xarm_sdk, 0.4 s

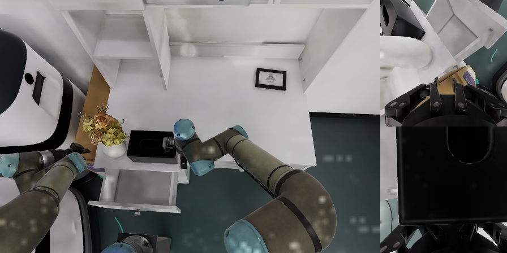R 424 138 9, 0 7 -100, 100 0 0, 88. L 389 590 48, 39 -35 -85, -69 50 -52, 41. Camera 121 41 1057, 39 7 -92, 7 -100 -5
right.set_servo_cartesian([424.3, 138.0, 8.8, 179.9, -3.8, 90.2])
right.set_gripper_position(850)
left.set_servo_cartesian([389.1, 589.6, 47.8, -148.6, -2.6, -127.8])
left.set_gripper_position(397)

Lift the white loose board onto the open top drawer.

right.set_servo_cartesian([405.9, 120.8, 29.1, 169.1, -9.0, 97.4])
right.set_gripper_position(783)
left.set_servo_cartesian([385.5, 594.6, 48.6, -144.0, -3.6, -141.9])
left.set_gripper_position(459)
